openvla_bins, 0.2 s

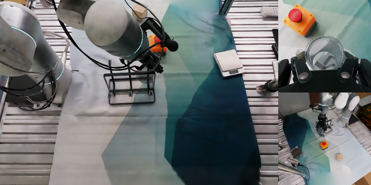R 55 -126 816, 30 4 95, 63 74 -23, 70. Camera 831, -2 -38 -92

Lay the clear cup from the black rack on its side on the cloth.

129 123 120 128 128 128 84
